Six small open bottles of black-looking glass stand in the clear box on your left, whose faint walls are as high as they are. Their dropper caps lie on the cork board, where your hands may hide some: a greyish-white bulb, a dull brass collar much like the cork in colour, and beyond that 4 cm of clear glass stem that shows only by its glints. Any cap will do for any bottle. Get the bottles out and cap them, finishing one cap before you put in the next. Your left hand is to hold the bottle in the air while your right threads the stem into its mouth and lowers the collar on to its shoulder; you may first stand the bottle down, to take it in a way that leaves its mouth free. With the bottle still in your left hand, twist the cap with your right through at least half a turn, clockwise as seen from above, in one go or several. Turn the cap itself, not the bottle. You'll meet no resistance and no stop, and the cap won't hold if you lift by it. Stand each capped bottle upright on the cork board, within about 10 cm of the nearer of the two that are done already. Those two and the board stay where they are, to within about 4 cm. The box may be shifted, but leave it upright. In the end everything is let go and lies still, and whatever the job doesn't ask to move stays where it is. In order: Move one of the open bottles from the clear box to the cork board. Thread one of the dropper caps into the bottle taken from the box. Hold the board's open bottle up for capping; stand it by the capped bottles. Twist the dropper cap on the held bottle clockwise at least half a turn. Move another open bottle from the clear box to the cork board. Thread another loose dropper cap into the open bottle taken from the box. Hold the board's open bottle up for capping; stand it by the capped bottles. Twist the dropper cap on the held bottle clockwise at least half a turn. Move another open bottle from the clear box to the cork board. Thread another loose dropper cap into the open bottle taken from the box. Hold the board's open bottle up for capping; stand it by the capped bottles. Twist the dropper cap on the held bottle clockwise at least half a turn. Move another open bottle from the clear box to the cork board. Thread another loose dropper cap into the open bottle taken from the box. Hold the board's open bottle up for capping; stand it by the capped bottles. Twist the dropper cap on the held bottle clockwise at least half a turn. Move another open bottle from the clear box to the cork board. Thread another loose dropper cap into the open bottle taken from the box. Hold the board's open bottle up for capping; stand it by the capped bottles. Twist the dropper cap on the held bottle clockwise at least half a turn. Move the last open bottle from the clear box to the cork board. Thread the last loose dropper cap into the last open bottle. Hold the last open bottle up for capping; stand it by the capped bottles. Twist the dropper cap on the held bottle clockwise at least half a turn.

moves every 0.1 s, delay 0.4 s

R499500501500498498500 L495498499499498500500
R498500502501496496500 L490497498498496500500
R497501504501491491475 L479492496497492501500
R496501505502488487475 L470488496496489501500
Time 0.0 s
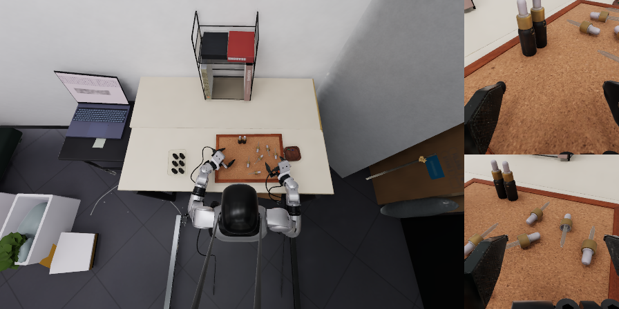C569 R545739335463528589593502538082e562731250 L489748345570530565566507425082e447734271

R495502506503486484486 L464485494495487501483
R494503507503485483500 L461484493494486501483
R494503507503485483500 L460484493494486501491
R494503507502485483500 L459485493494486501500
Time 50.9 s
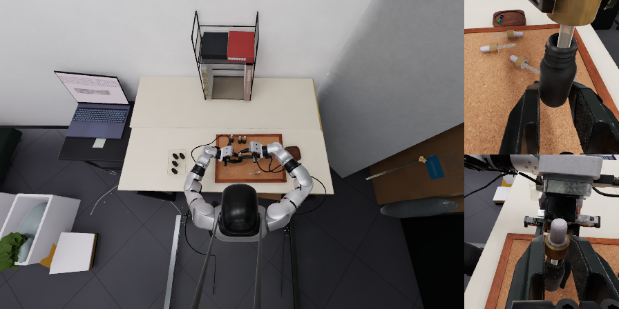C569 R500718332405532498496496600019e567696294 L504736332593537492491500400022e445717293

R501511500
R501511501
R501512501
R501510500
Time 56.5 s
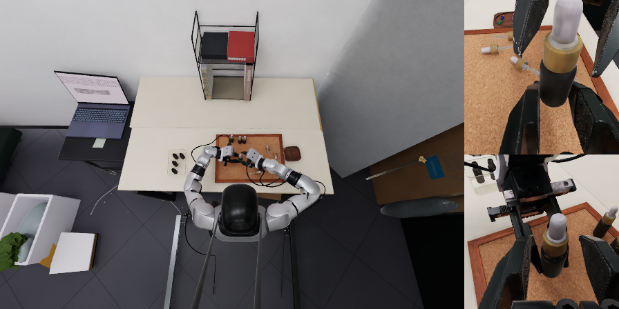C569 R500726333417538540542495591040e574698287 L504736332593537492491501400022e445717293

R502496501500481499500
R503495501500484500500
R502495501501490500493
R502495502501496501493
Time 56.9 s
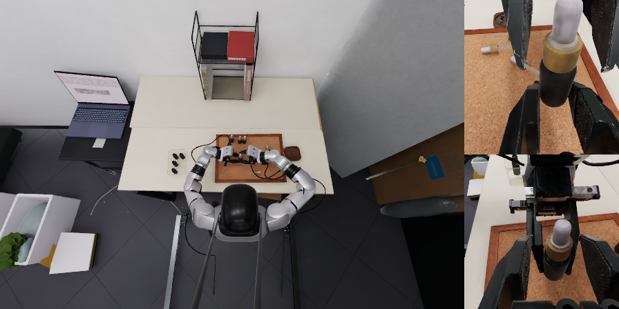C569 R500726332409540512512497599040e570698292 L504736332593537492491501400022e445717293

R501494502502499501495
R499493502
R499493502
R499493503
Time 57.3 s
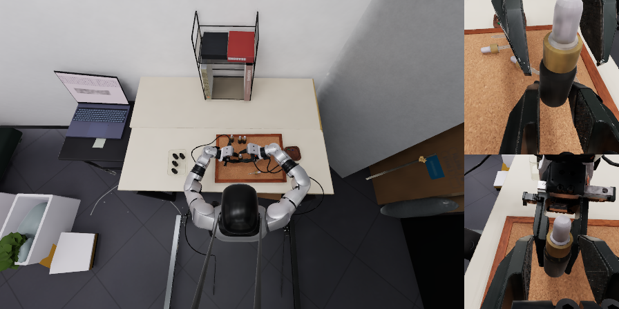C569 R501726332409542496495499600036e566698295 L504736332593537492491501400022e445717293

R500494502e499503500
R500495502
R500498501
hold
hold
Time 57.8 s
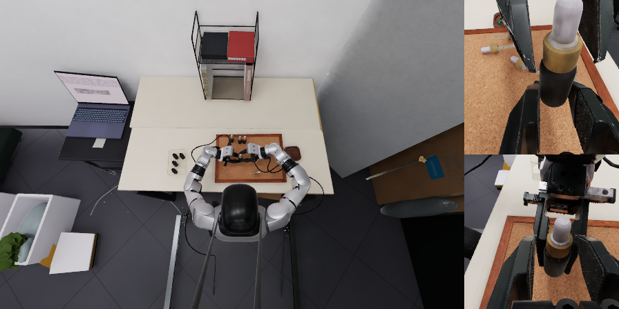C569 R501725332409542496494498600033e566698295 L504736332593537492491501400022e445717293

hold
R500501500499499500476
R500501500499499500476
R500501500500502500487
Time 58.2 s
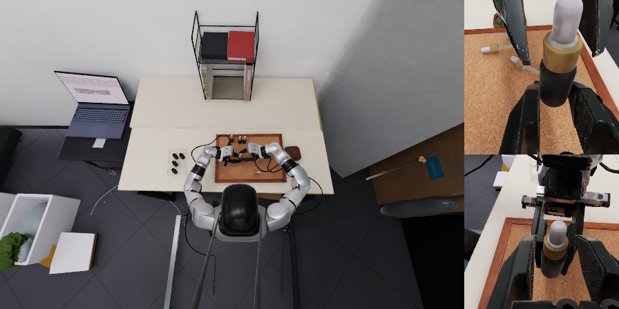C569 R501725332409541496495497600033e566699295 L504736332593537492491501400022e445717293

R501501500501505500491
R501501500500511500491
R500502500500517500490
R500502500500521500490
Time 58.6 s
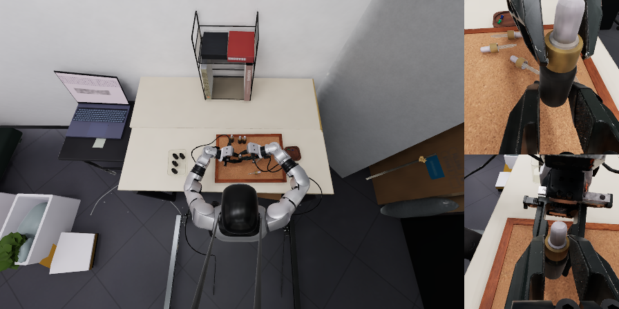C569 R500725332409541495494498600019e566699295 L504736332593537492492501400022e445717293

R500502500500523500490
R500502500499524501490
R500502500499524501490
R501502500499524501490
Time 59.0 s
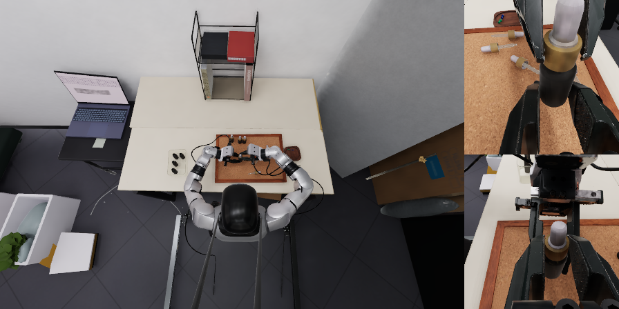C569 R500725332409541510509495600019e569699292 L504736332593537493492501400022e445717293

R501502500500524500490
R501502499500524500490
R502502499500524500490
R502501499500524500490
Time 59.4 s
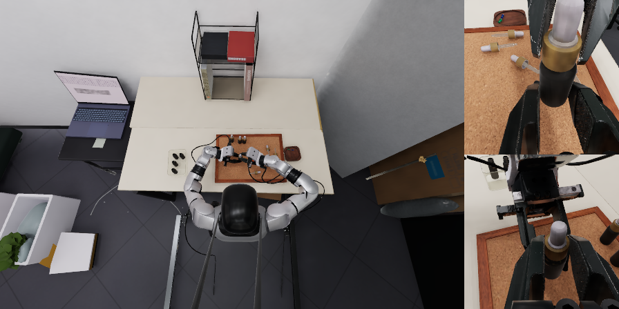C569 R500725333415539536537495593019e573698287 L504736332593537493492500400022e445717293

R502501499500524501490
R502501499500524501490e487521507
R502501499500524501490e483524509
R503500499500523500490
